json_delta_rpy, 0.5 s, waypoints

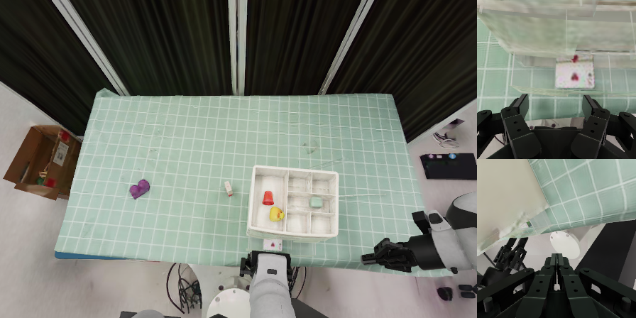R 259 -322 135, -18 68 -71, -39 -71 -58, 1. L 239 -57 45, 45 0 -89, 0 -100 0, 68. Camera 218 20 842, 38 3 -93, 10 -100 1

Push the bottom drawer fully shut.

{"right": {"grip": 0.00}, "left": {"position": {"x": 23.7, "y": -0.9, "z": -1.5}, "rotation": {"roll": 0.1, "pitch": -6.2, "yaw": -0.1}}}
